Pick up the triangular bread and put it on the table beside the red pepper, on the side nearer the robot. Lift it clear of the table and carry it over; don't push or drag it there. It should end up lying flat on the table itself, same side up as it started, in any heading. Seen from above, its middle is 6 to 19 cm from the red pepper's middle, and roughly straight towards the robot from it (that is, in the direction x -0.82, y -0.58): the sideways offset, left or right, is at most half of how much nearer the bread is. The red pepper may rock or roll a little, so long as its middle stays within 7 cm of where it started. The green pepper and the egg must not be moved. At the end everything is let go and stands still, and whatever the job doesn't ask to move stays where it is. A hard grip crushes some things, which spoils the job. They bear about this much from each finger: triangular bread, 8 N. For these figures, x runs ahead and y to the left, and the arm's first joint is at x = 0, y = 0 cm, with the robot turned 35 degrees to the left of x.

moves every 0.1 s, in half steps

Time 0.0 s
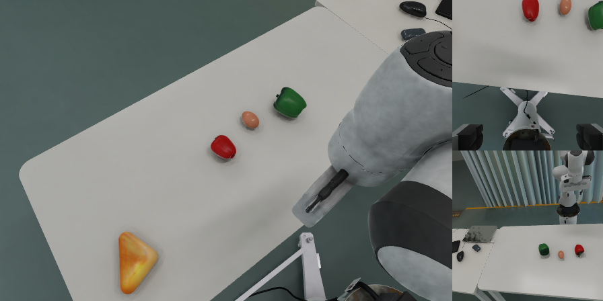C562 R542615293501600501574498567078e619533205

R500500500500500500489
R500500500500500500489
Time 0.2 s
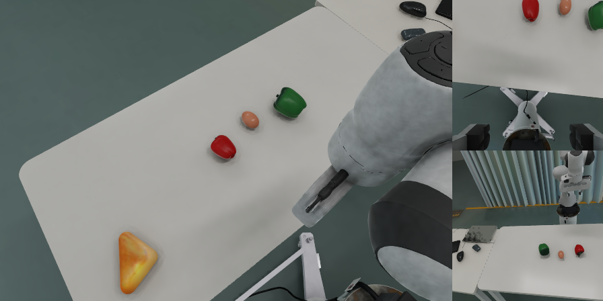C562 R542615293501600501574498567067e619533205

hold
hold
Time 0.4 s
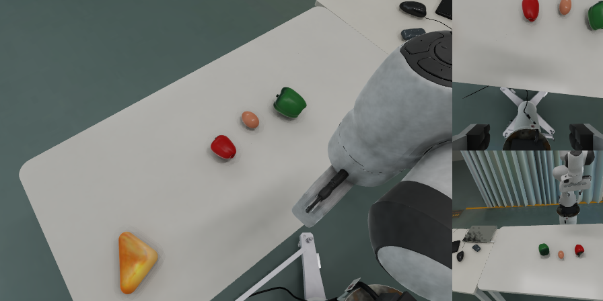C562 R542615293501600501574498567066e619533205

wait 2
R494498503e497498506
R477498508e486490520
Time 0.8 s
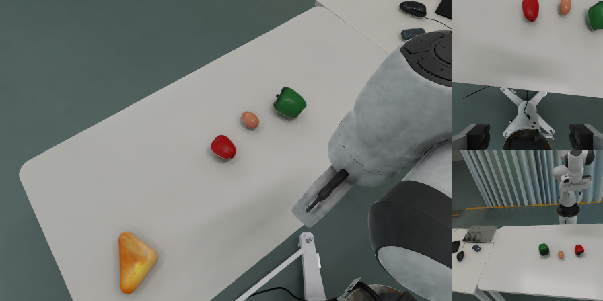C562 R542615293501600501574498567066e619533205

R450496518501502499500e469480542
R417498530501504499500e446468571
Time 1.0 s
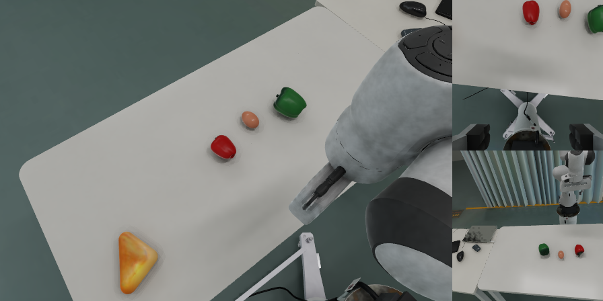C562 R540614294500600502574498567066e618532207

R378506537501506496500e419460600
R344518542500508494500e391458626
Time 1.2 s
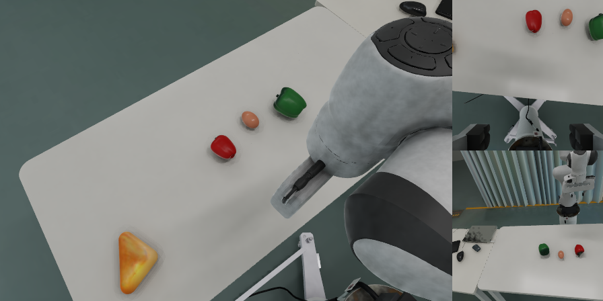C562 R535613295500600503575498566066e616530210

R313534542501508493500e361464644
R288554539500508492500e336478653
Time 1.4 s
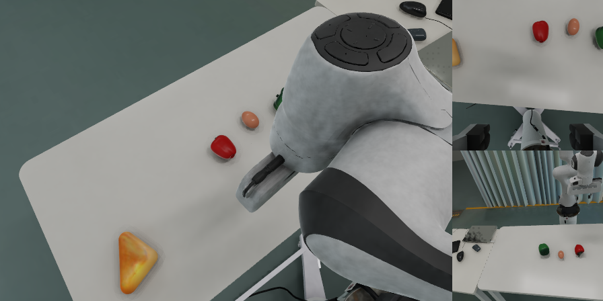C562 R520614298500600504576498565066e606527220

R269576530499508493500e315496654
R257600517499508493500e298520648
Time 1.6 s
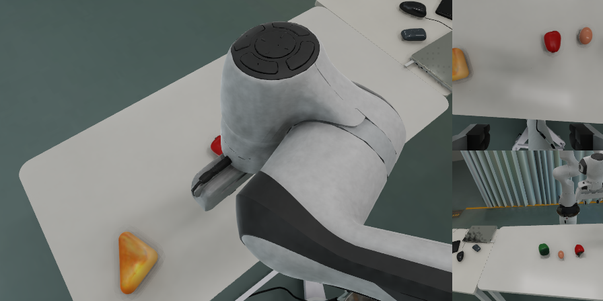C562 R503618298500600504577498564066e595526230

R253622501499508496500e289546634
R322598500499506496500e342544596
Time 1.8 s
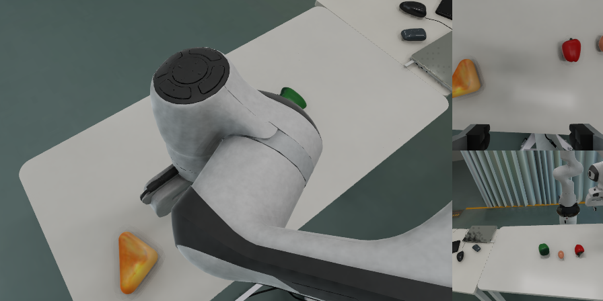C562 R487626297500600503578498563066e582528239

R326608487499508496500e344560582
R327616474500510497500e344576568
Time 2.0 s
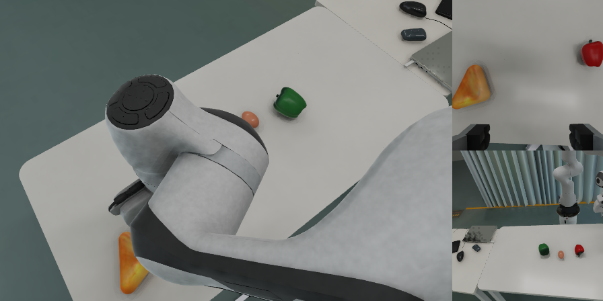C562 R475633295501600502579498561066e571532244

R318630456500510500500e339592559
R319646438500510500500e339606548
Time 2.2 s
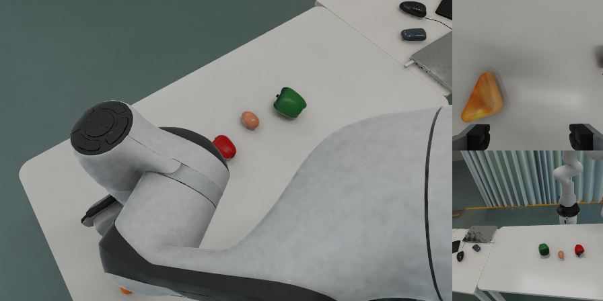C562 R463641291500600501580499560066e561537248

R337650433499508499500e350612539
R364638440499508499500e373606528
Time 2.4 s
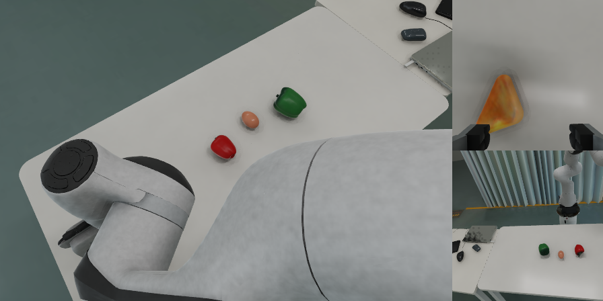C562 R452652284501600500581499558066e551544250

R394612456499508501500e401592520
R426578474500506500500e432568514
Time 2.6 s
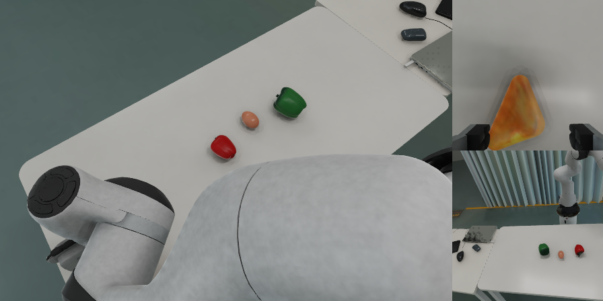C562 R445661280501600499582500557066e544550251

R453542493e460542508
R473518504
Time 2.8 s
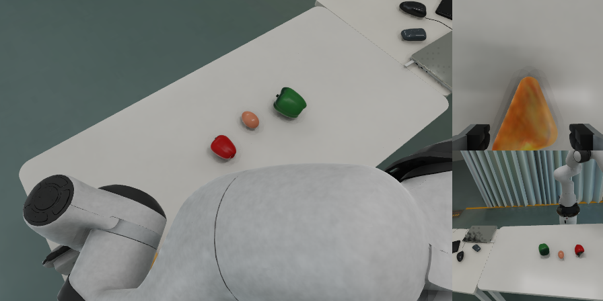C562 R442664279501600499582500557066e541553252

R484506507
R492504506
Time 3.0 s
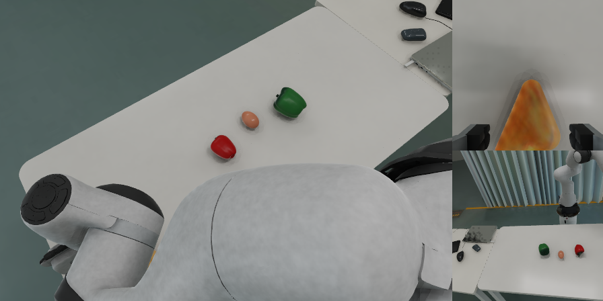C562 R441664279500600499582501557066e541554252

R494506503
R497508503
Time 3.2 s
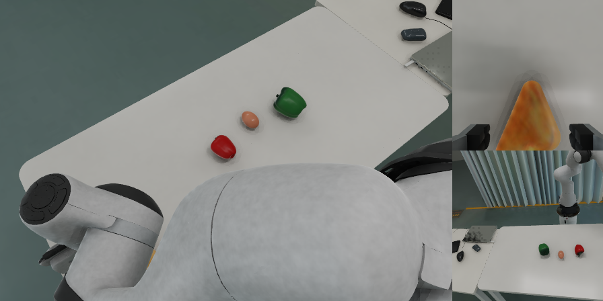C562 R441664280500600499583500556066e541554252

R499508501
R497506500
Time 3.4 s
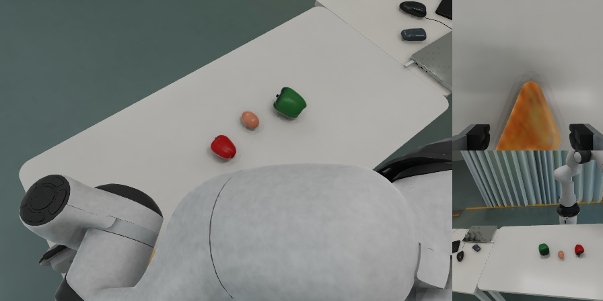C562 R441664280500600500583500556066e540554252

R499504499
hold
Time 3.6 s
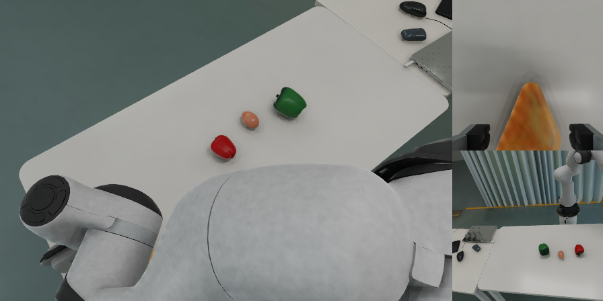C562 R440665280501600500583500556066e540555252

hold
hold
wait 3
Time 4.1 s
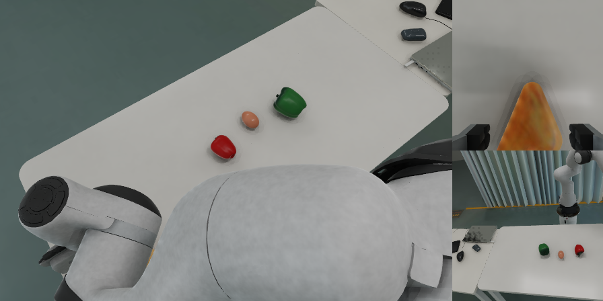C562 R440665280501600500583499556066e540555252

hold
R504524499500500500511
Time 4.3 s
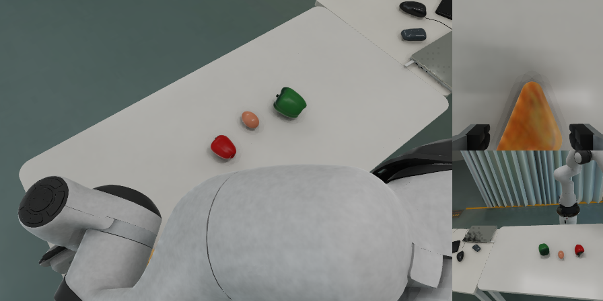C562 R440665280501600500583499556069e540555252

R506548497500502500511
R506572497500502500506
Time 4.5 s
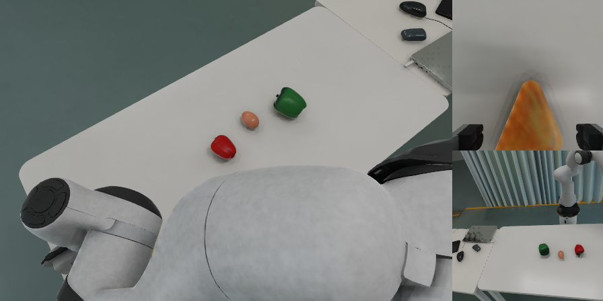C562 R441666279502600500583499556077e539555252

R503582497
R499578499
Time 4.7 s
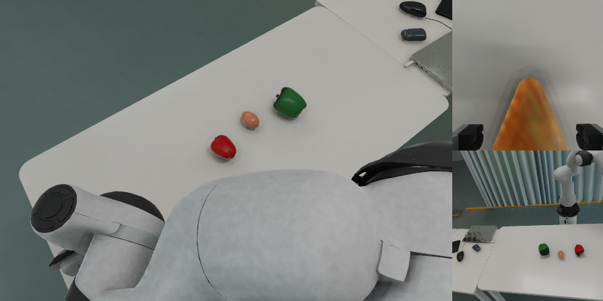C562 R442673279503600499583498555077e537558253

R497566500501500507500
R496552501501500507500
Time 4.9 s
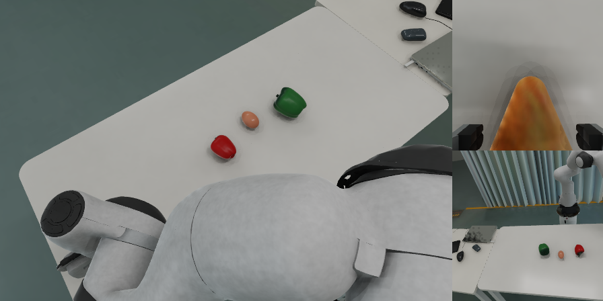C562 R442678278503600499583498555077e536561254

R496540504503500506500
R496528504503500506500
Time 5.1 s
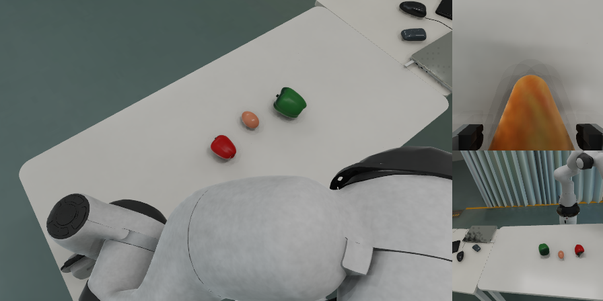C562 R443681278503600498583498555077e535562254

R497520503504500507500
R499518501504500507500
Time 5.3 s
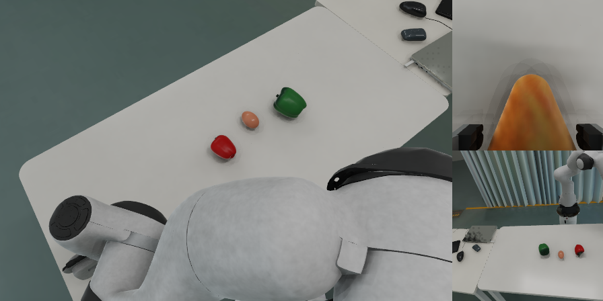C562 R442683278503600498583498556077e534563254

R501518499503500506500
R503516500503500506500
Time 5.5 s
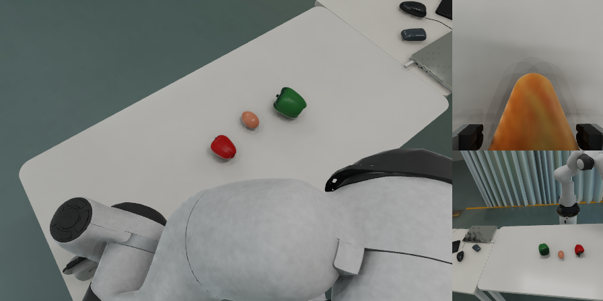C562 R442683277503600498583498556077e534563254

R507514499503500506500
R508514497503500506500
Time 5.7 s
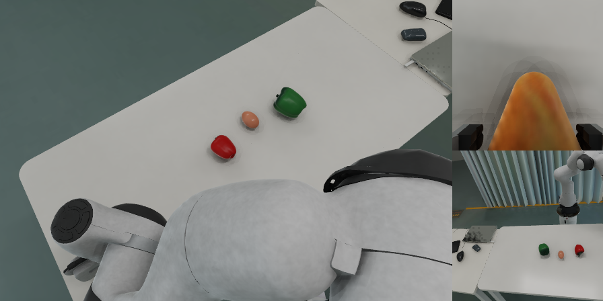C562 R443684277503600498583498556077e534563254

R508512497503500506500
R508510497503500506500
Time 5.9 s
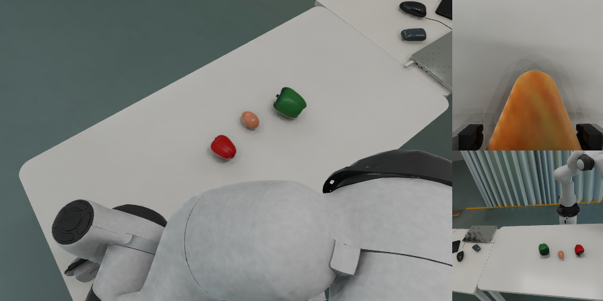C562 R443685276503600498583498556077e534564254

R508506500503500506500
R507506501503500506500
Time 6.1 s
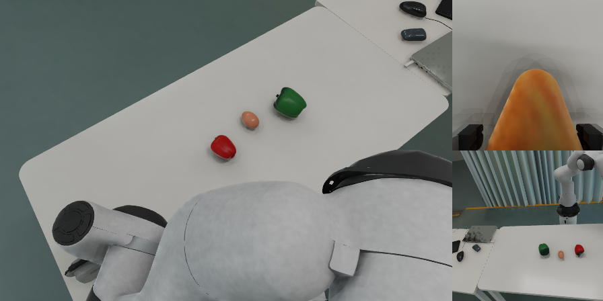C562 R443685276503600498583498556077e534564254

R506504503503500506500
R506504503503500506500
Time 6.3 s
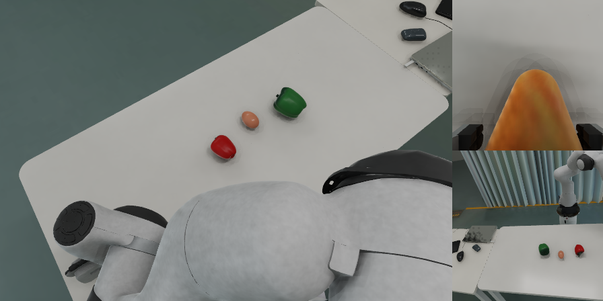C562 R443685276503600498583499556077e534564254

R507504501
R507500501
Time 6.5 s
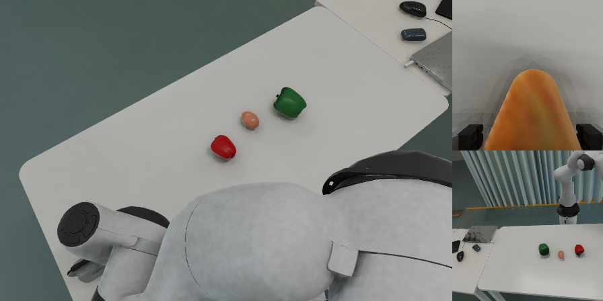C562 R443686276501600499583499556077e534564254

R504496501
R503494500
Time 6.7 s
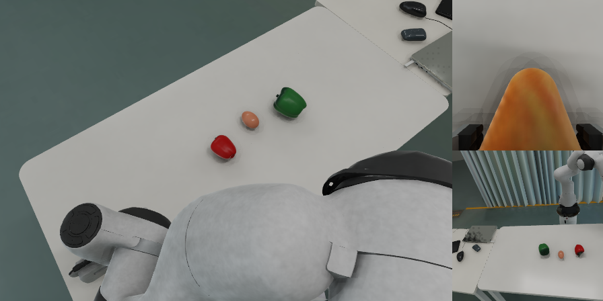C562 R443686277501600499583500556077e534564254

R501492501
R503492500
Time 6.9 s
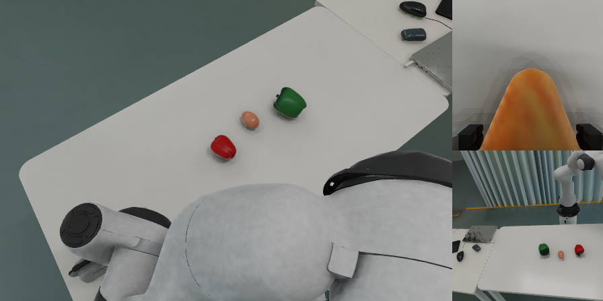C562 R443686277501600500583500556077e534563254

R501494499
hold
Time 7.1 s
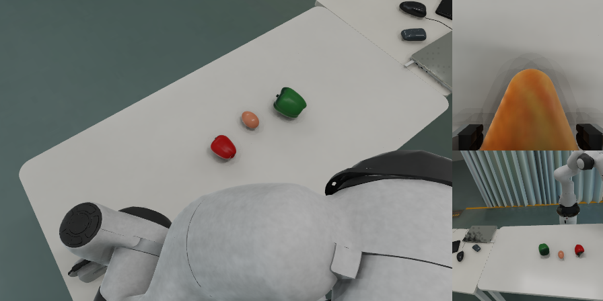C562 R443685277500600500583500556077e534563254

hold
hold
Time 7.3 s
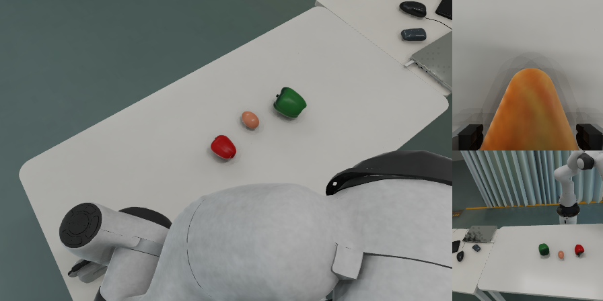C562 R444685277500600500583500556077e534563254

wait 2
R500500500500502500489
R500498500500502500489
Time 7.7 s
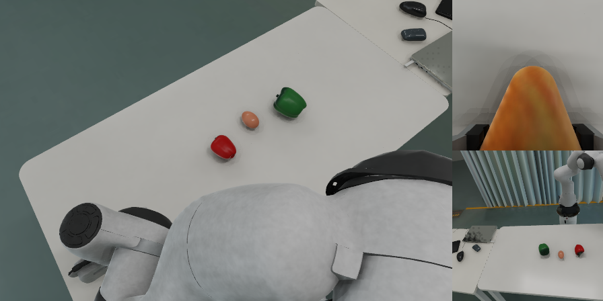C562 R444685276501600500583500556066e534563254

hold
hold
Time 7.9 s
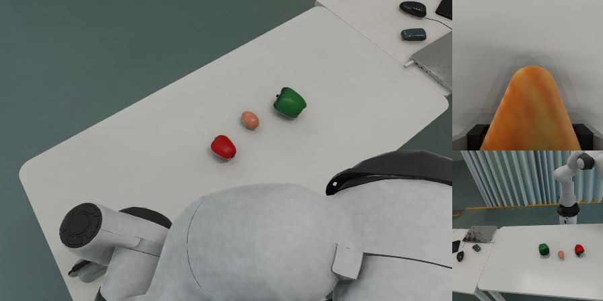C562 R444685277501600500583500555066e534563254

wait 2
R500486500
R500474500
R504456501
